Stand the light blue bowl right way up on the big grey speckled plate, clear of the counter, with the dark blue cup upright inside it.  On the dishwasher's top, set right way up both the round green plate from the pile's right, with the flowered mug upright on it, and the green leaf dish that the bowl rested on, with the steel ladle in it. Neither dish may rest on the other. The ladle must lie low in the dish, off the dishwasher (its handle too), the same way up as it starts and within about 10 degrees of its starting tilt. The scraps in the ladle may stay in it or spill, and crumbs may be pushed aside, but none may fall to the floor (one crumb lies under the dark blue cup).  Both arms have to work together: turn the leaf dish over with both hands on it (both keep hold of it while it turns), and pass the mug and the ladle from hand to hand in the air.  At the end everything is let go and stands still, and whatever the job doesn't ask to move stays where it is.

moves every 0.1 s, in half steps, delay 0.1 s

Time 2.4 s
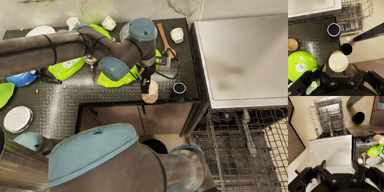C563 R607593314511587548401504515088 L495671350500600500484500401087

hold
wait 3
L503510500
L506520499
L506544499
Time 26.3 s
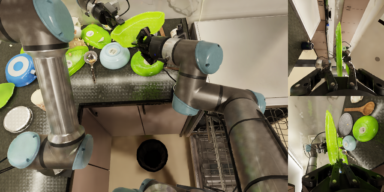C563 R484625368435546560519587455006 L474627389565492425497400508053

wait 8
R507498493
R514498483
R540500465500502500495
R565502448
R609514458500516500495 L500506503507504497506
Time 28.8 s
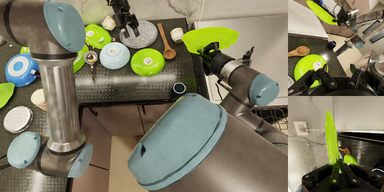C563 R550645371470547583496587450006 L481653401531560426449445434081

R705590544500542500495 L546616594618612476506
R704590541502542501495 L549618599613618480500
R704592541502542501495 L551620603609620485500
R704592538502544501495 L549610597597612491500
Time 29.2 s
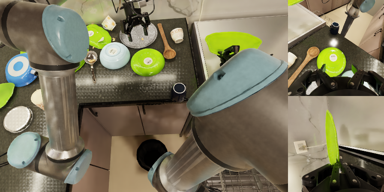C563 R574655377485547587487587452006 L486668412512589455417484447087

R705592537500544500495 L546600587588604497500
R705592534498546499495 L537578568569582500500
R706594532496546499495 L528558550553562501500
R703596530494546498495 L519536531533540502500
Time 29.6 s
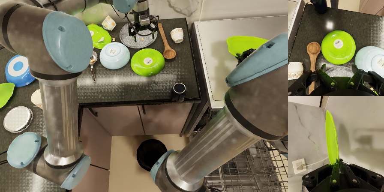C563 R599666381501547588478586455006 L491680423502599488401500484087

R701598529491546499495 L512522518519524501500
R682590525491542499495 L506512509509512501500
R664584522491538499495 L503506502504506501500
R628566518491530499495 L502504501
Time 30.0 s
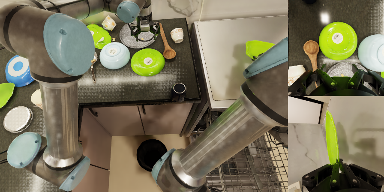C563 R622678385518550585471585457006 L493683426501600499400500497087

R597552513493522500495 L501504498
R563534508496514499495 L501504498
R536522504497508500495
R520512502
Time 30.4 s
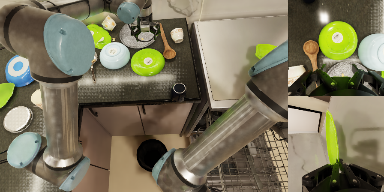C563 R634684386526552581467584457006 L493684426500600500400500498087

R512508501
R507504500
R503504500
hold
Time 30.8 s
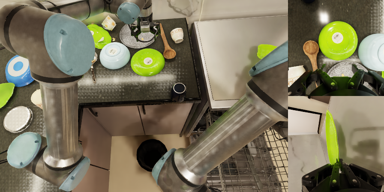C563 R637685387528552581466584457006 L493684426500600500400500498087

hold
hold
hold
hold
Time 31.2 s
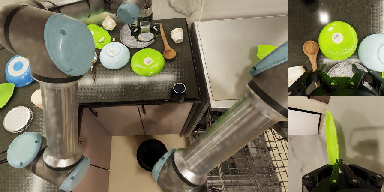C563 R637685387528552581466584457006 L493684426500600500400500498087

hold
R500508500500498497495 L499508502
R503520500501498496495 L499516502
R503542500500494490495 L500536503
R504560501502492487495 L500556503
R504560501501494488495 L500568503
R503554500501496491495 L500572503
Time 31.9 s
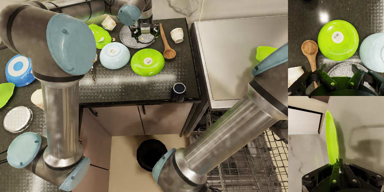C563 R637690387528551581469585457006 L493688426500600500400500498087

R503532502501498496514 L499564502
R504512505500498497510 L499554502
R506496509501498498525 L499538502
R506486512500498500525 L497524500
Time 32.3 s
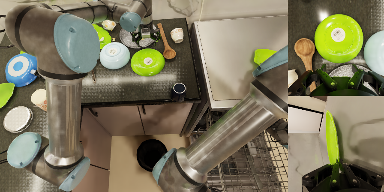C563 R638694387529550582472586457009 L494695426500600500400500498087

R503488510500500500517 L497514500
R503488507500500500514 L497508500
R501490506 L498504499
R500492503
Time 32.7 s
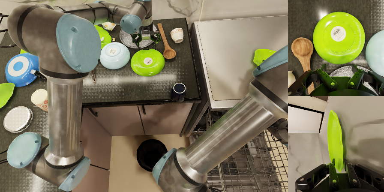C563 R638693388528550582472586457031 L494697426500600500400500498087

R500494503
R500496503
hold
hold
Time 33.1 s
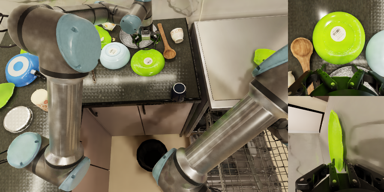C563 R638693388528550582472586457031 L493698426500600500400500498087

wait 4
R497500488 L501498488
R492500477 L500498476
R486496458 L502498452
R480492442 L503496434
R469464426498496499500 L505496427500502500500
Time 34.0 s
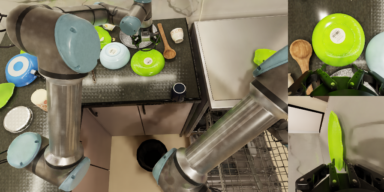C563 R638692386528550582472586457031 L493698424500600499400500498087

R460436412498492499500 L504496429
R422430400494468491500 L504496456
R384436390488446486500 L503496482
R348452386485424480500 L503502510
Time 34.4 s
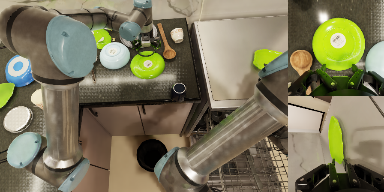C563 R634688378527551582474586456031 L493698416500600499400500499087

R323468383486410475500 L502506528
R308478384494406474500 L503510534
R299482385503406475500 L500518534
R297486389514412478500 L500514524
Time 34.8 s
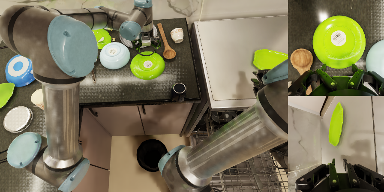C563 R613682362501555583501583445031 L494698418500600499400500499087

R295488392524418480500 L500510517
R293496393533426485500 L500506500
R294504396541432488500 L499504487
R298518401548442495500 L501502464
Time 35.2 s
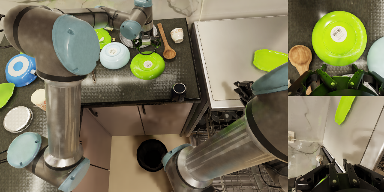C563 R589681349476551583527585455031 L494699420500600499400500499087

R297528406552448500500 L502500442500502500500
R301538411557454509500 L505496415
R301544417560460519500 L504496392501504498500
R301548424567464531505 L503496372
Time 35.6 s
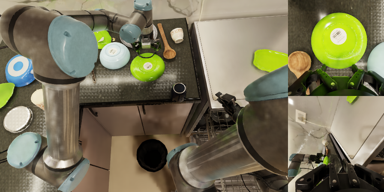C563 R569684339459538583535591476031 L493700414500600499400500499087

R300550428570468543505 L502496356
R305546439574474555506 L501496348
R310540445575476564506 L500498342
R312536456572480574500 L500498350500498500500
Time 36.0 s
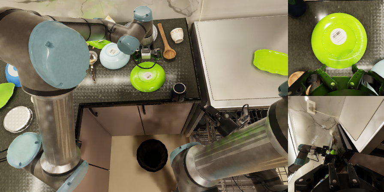C563 R551691332445517582527596498035 L494700398500600499400500500087

R314532465572484581500 L498498358
R318528480561486583500 L499498381
R320528494552488582500 L498496403500496500500
R338528507536490573500 L499496426
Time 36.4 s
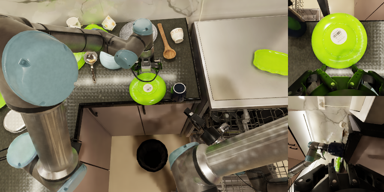C563 R533694329437485577504597522036 L493700381500600499400500500087

R352528517524490562500 L499496443
R380528522512492548500 L500486466
R405526523506492536500 L501476486
R434522519500494524500 L495448514
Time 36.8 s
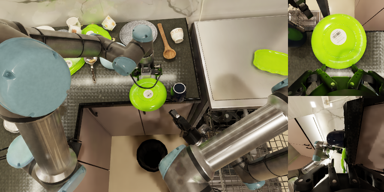C563 R518695329440461570480592534036 L493699374500600499400500498087

R461516514498496513500 L490424535502498501500
R480510508498498506500 L468404575505494503500
R490506503 L445392608506492505500
R494504501 L418394635507490507500
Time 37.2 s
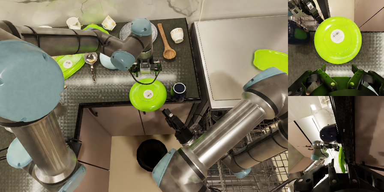C563 R512698331442456569472590534036 L492692378500600500400500497087

L399400651506490509500
L382414661506492509500
L369426665503494510500
L361440669504496508500
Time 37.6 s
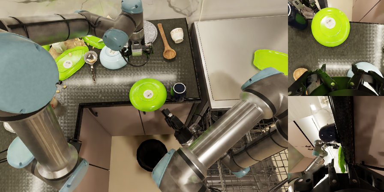C563 R511698331442456569472590534036 L481680395497600502400497494087

L356454670503498507500
L354474669499498502500
L354490666497496498500
L367510651496494492500
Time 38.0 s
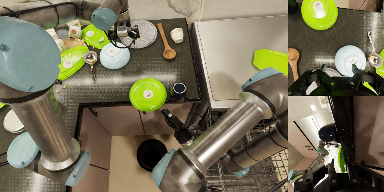C563 R511698331442456569472590533036 L464674415494600503400494492087

L382528634494492488500
L408532604495492489500
L431532579495494489500
L455524549497496493500
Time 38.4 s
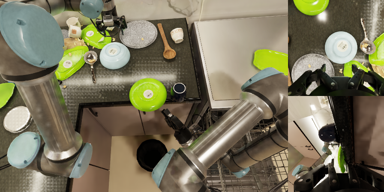C563 R511698331442456569472590533036 L450676431498600501401498489087

L475514529
L487508515
L494504508
L497502505
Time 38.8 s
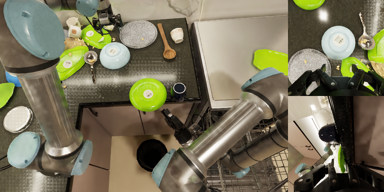C563 R511698331442456569472590533036 L446679436500600500401500488087

hold
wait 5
R498498503 L500510500
R494496508 L500518500
R486490519 L500542500
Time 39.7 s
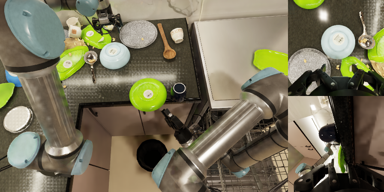C563 R511698331442456569472590533036 L445679437500600500401500488087

R479484529 L498564499
R473480535 L498576499
R468478538 L498580499
R470478535 L498570499
